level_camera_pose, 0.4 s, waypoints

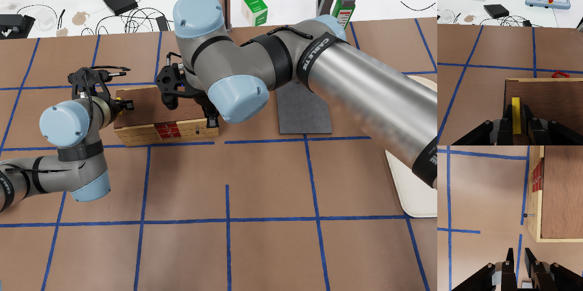R -43 606 348, 0 100 0, -9 0 100, 19. L -317 663 439, -7 77 64, 99 0 10, 17. Camera 798, -4 91 42, 100 5 0
R489652337500600500491500600019 L421666360493577564599500510017

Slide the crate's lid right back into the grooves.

R496652335500600500490500600018 L421666360493577564599500510030
